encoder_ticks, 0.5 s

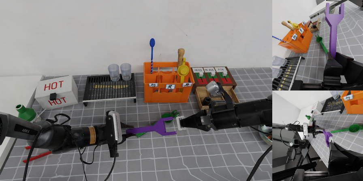R joints 5 84 -37 76 58 -67, 249 -94 176, 16 84 -52, 43 -54 -73, 3. L joints -15 107 -27 61 -52 10, 276 69 80, 33 -80 -50, -89 -10 -44, 18. Camera 11 35 589, 66 2 -75, 0 -100 -3
2107,3005,1629,2909,2703,1289,3,1877,3263,1736,2747,1458,2165,18

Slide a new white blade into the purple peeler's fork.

2117,3013,1635,2922,2694,1278,0,1877,3263,1736,2747,1458,2165,0
